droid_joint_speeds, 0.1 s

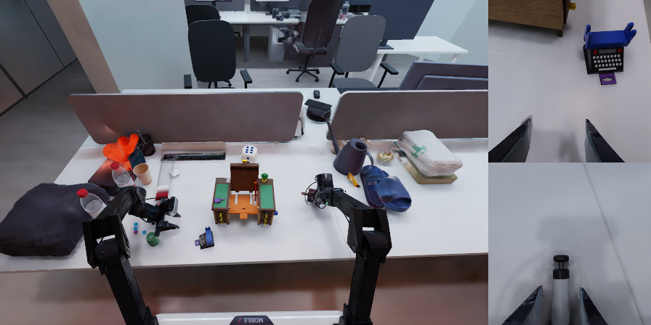R joints -2 121 83 -17 8 12, 519 -344 15, 52 -16 -84, -28 -96 1, 32. L joints 17 118 89 -70 44 106, 374 291 68, 6 -71 -70, -99 -10 3, 49. Camera -57 29 865, 69 -2 -72, -2 -100 1

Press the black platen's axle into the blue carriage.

[-0.02, 0.00, 0.00, 0.00, -0.03, -0.01, 1.00, 0.00, 0.00, 0.00, 0.00, 0.00, 0.00, 0.45]
